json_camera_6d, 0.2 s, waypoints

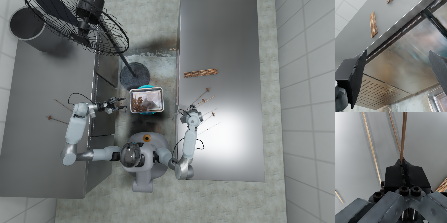R 211 -44 1216, 17 -34 93, -43 -87 -24, 2. L -321 -69 1129, 93 -20 32, -6 77 64, 64. Camera 2109, 0 -11 -99
{"right": {"position": [0.211, -0.044, 1.216], "rotation": [-0.890, 0.354, 0.288, -0.425, -0.873, -0.241], "gripper": 0.002}, "left": {"position": [-0.321, -0.069, 1.129], "rotation": [0.375, 0.609, -0.699, -0.058, 0.768, 0.638], "gripper": 0.064}}

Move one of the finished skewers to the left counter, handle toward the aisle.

{"right": {"position": [0.184, -0.054, 1.205], "rotation": [-0.905, 0.355, 0.233, -0.411, -0.870, -0.273], "gripper": 0.000}, "left": {"position": [-0.321, -0.069, 1.128], "rotation": [0.374, 0.609, -0.699, -0.057, 0.767, 0.639], "gripper": 0.060}}
